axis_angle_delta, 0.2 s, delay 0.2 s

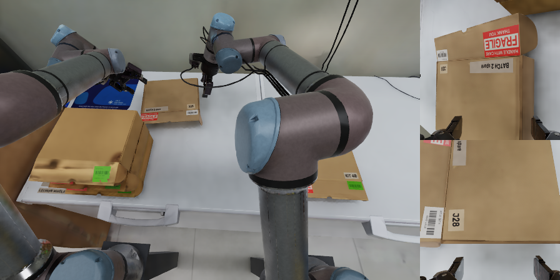R 712 81 105, -1 25 -97, 99 13 2, 88. L 683 361 133, 7 -58 -81, -10 80 -59, 88. Camera 75 2 750, 50 5 -87, 6 -100 -2

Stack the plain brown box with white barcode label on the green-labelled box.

right position: 0.7 -0.4 0.0; rotation: 0.58 0.81 0.01 1.4
left position: -0.1 -0.7 0.0; rotation: -0.65 0.71 -0.27 0.1
